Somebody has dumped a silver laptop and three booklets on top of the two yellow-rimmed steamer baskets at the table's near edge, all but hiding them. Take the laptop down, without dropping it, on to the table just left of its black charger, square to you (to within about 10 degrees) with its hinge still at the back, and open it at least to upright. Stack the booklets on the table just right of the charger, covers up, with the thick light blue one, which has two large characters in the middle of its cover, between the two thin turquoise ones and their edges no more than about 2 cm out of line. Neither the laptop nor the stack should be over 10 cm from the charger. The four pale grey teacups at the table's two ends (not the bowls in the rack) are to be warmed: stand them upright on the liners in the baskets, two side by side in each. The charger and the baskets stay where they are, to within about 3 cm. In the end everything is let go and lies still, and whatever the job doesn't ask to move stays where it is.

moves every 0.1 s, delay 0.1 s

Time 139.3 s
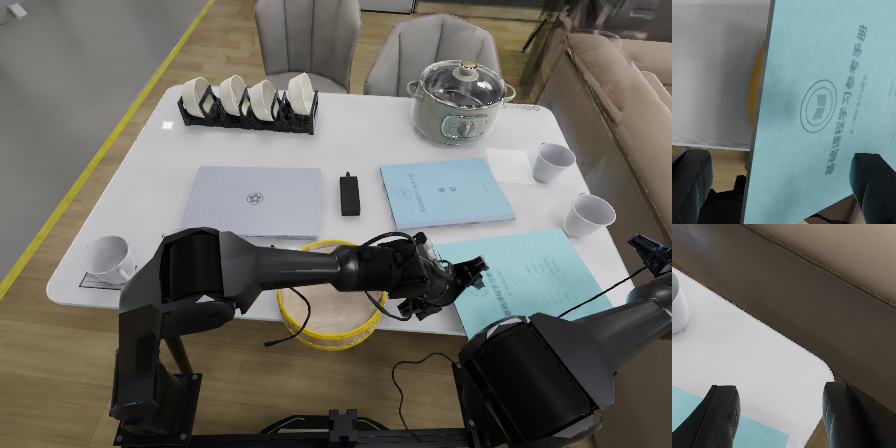C553 R632622320562566542555502417040 L554647324560576523573435523069

R506495501500500497500 L501496500
R502497500 L500497500
L500497499
L500497500
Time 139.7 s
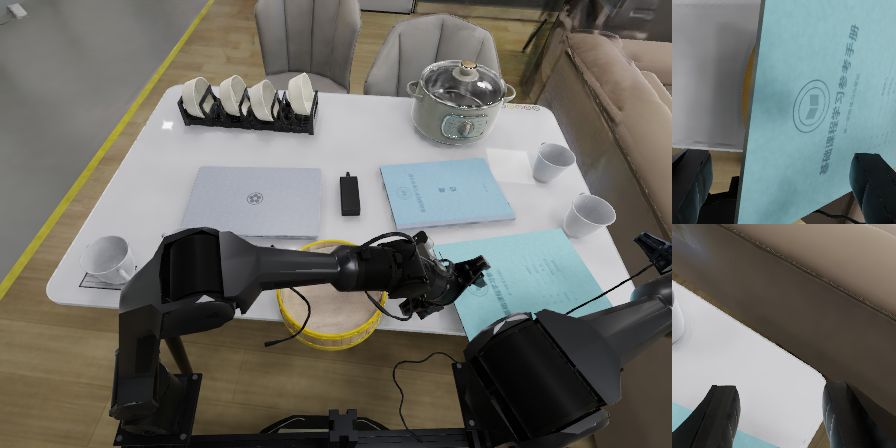C553 R633621320563565542555501416040 L555647324561576523572435523069

L500497500
L499498500
hold
hold
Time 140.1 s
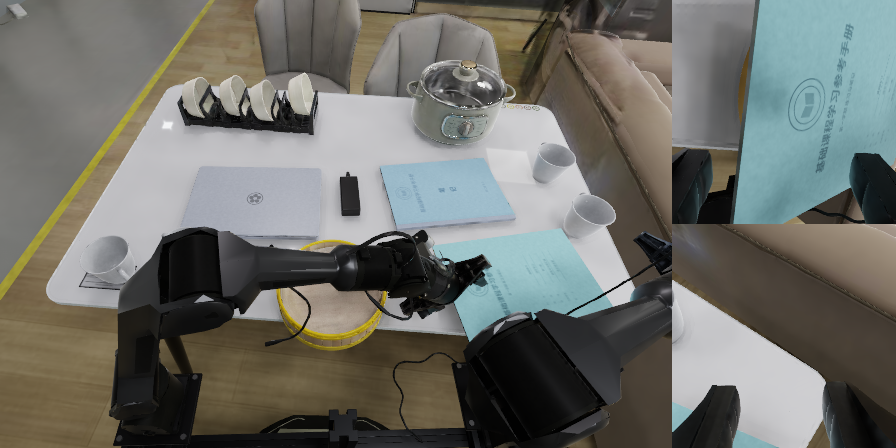C553 R633621320563565542555500417040 L555645324562575523572434523069

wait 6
L505507502
L510513504
L515518506
L518522507
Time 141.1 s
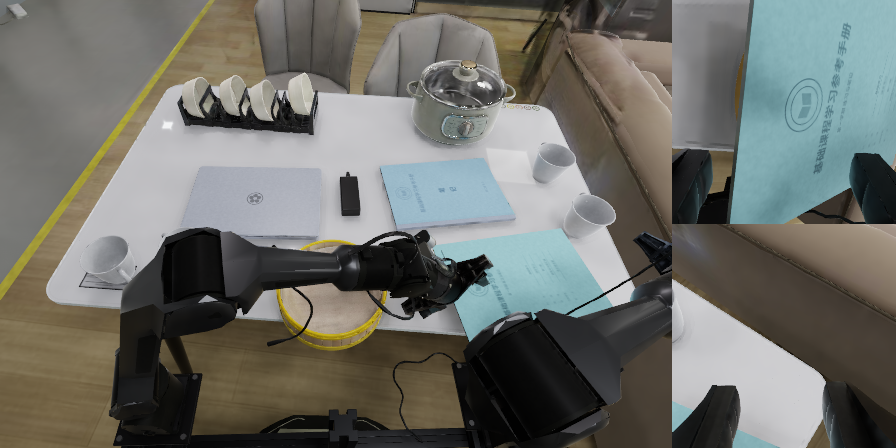C553 R633621320563565542555500417040 L557647325561576523572435523069

L519522508
L520520508
L519513508500499499500
L517508508
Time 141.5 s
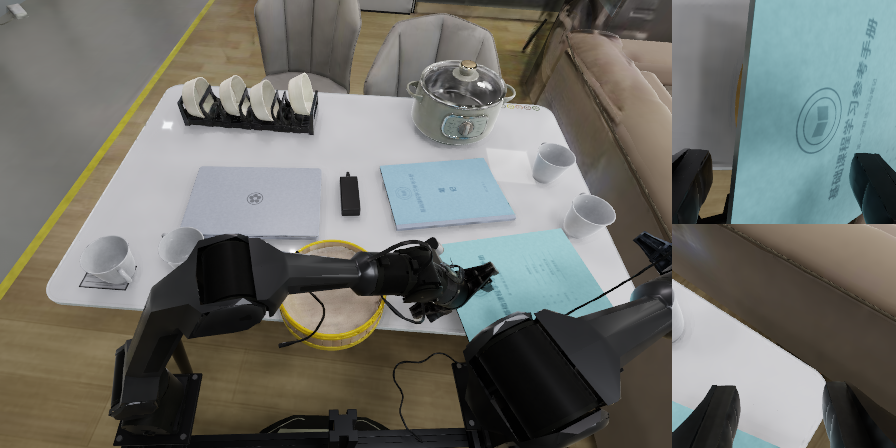C553 R633621320563565542555500417040 L562655326560577523573436523069

L511502506500499498494
L505500504500499498494
L500494502500499497488
L499488502501499495488
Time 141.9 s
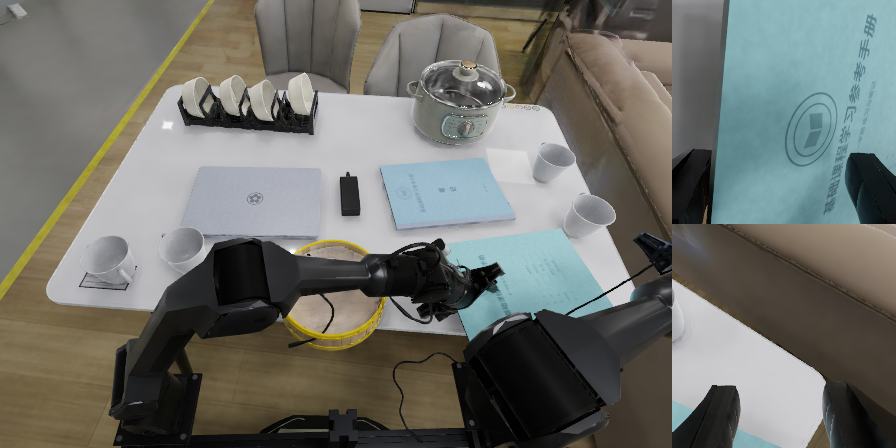C553 R633621320563565542555500417040 L564656327561576523573435523060

L499476502502499491488
L501463502503499488488
L504453503504499486488
L507448504504499484488
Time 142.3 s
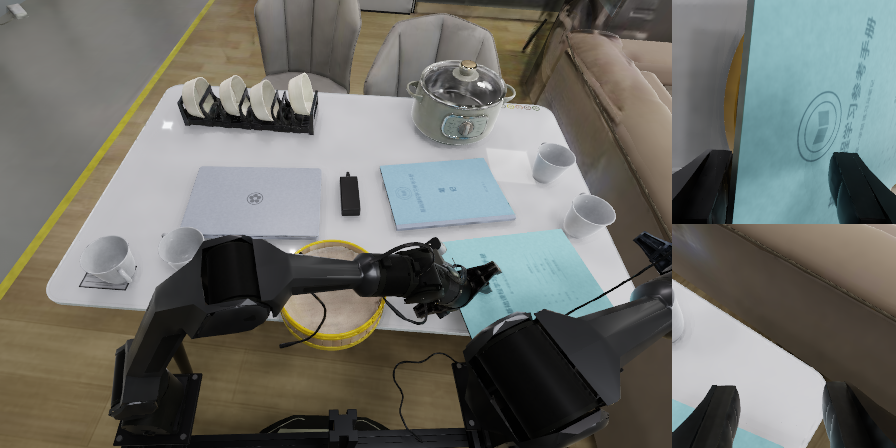C553 R633621320563565542555500417040 L563650327564573524569431521042

L510448504504500484488
L512449504504500484488
L514452505504500485488
L516452507504499485488
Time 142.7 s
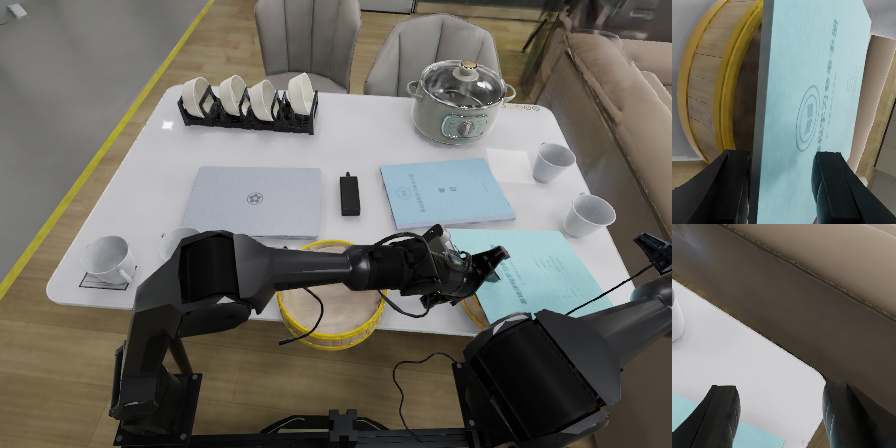C553 R633621320563565542555500417040 L565639327572564526562424519024

L518450507504499486488
L518449507504500487489
L516448506503500490491
L514450505502500493493
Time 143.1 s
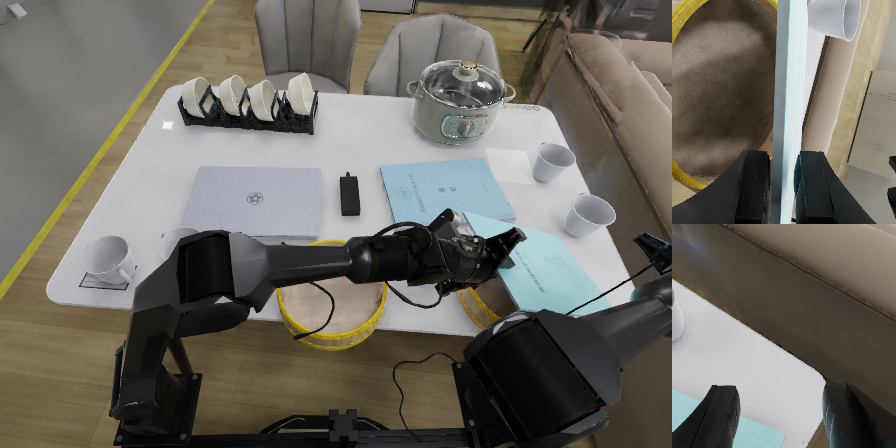C553 R633621320563565542555500417040 L570626329578556529553417516006

L509457504500500496495
L505460502500500496495
L504464501501500494495
L505469502501500492495
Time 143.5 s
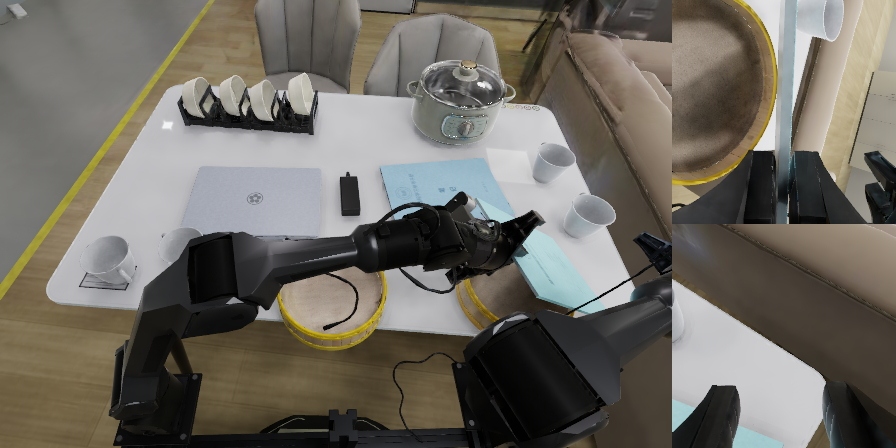C553 R633621320563565542555500417040 L571621330575559529557420518005

L506472502502500491504
L506473502502501491500
L506473502502501491500
L506473502502500491500
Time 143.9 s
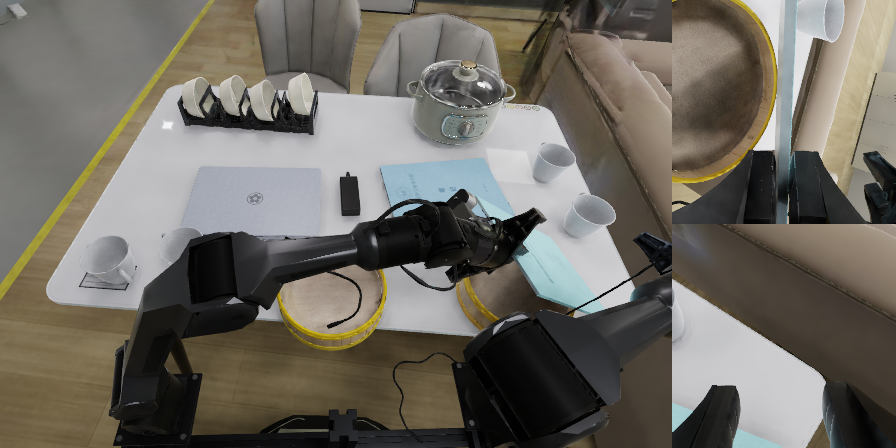C553 R633621320563565542555500417040 L571620330575559529557420517005

L506475501502500491500
L505480501501500493500
L503486501501500495500
L501491501500500497500
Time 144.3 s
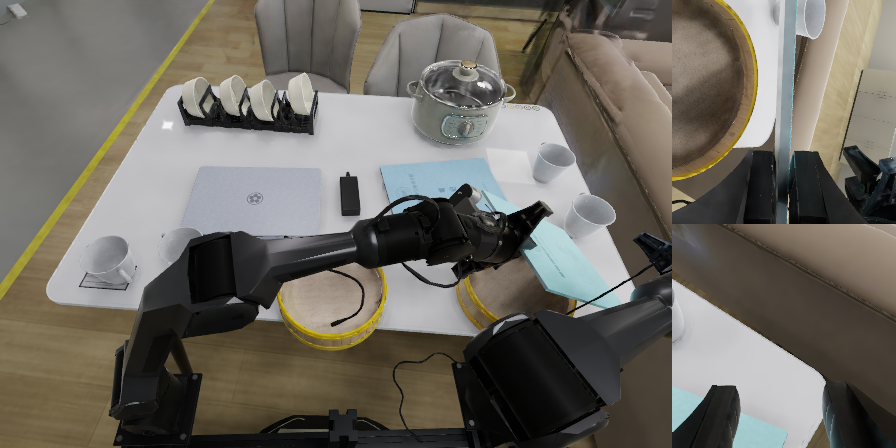C553 R633621320563565542555500417040 L573616330579554529552416516005

L499495501
L499497500
L499497500
L499498499
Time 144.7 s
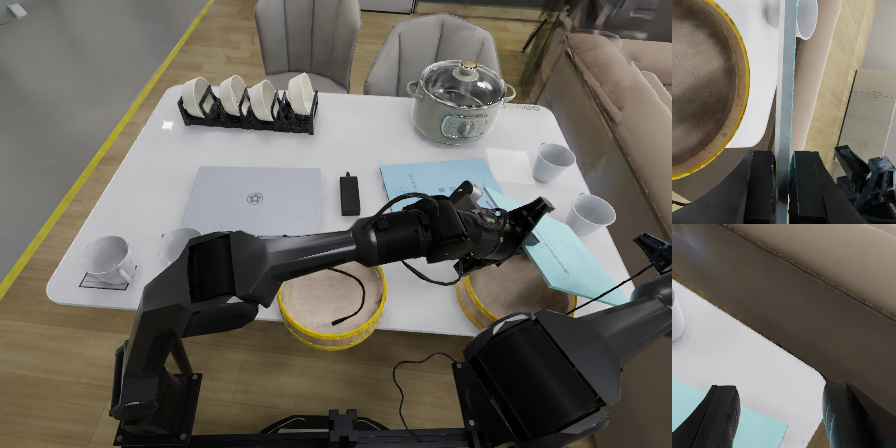C553 R633621320563565542555500417040 L573615330579554529551416516005

hold
hold
hold
L500502500
